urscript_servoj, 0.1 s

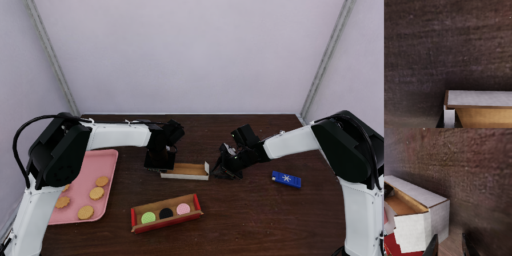R joints 32 117 66 -6 -31 43, 347 -87 21, 12 68 -72, 2 -73 -68, 25. L joints -42 128 96 -46 -12 -37, 370 110 18, 28 2 -96, -7 -100 -4, 8. Camera -161 -2 665, 77 0 -64, 0 -100 0
servoj([0.5522, 2.0433, 1.1603, -0.1091, -0.5456, 0.7458]) # right
rq_move(186) # right
servoj([-0.7327, 2.2300, 1.6751, -0.8110, -0.2017, -0.6469]) # left
rq_move(233) # left

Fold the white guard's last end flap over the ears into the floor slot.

servoj([0.6019, 2.0647, 1.2863, -0.2608, -0.4451, 0.7653]) # right
rq_move(189) # right
servoj([-0.7352, 2.2302, 1.6737, -0.8054, -0.1770, -0.6482]) # left
rq_move(255) # left
